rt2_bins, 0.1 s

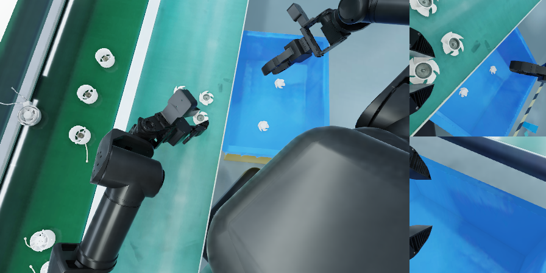R 286 -416 -51, 29 58 -76, -23 -73 -64, 62. L 319 -113 47, -11 -67 -74, -99 16 0, 36. Camera 159 31 766, 15 -16 -98, -72 -70 0

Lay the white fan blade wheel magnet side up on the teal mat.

0 121 113 113 107 127 131 86 129 129 121 130 127 129 187
